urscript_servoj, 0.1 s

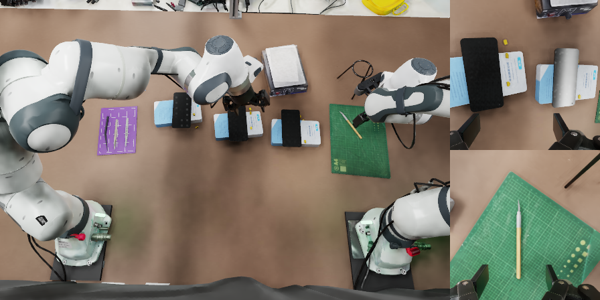R joints 9 -3 -3 -159 7 157 -33, 390 -489 81, 2 4 -100, 51 -86 -3, 73. L joints -37 22 -20 -111 -4 145 -53, 363 -50 183, 0 -30 -95, 1 -95 30, 88. Camera -150 25 1118, 36 1 -93, 3 -100 0
servoj([0.1509, -0.0485, -0.0607, -2.7720, 0.1137, 2.7483, -0.5807]) # right
rq_move(44) # right
servoj([-0.6490, 0.3765, -0.3532, -1.9360, -0.0689, 2.5367, -0.9164]) # left
rq_move(0) # left

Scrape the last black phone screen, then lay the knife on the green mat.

servoj([0.1322, -0.2154, -0.0452, -2.7883, 0.0264, 2.6109, -0.4953]) # right
rq_move(0) # right
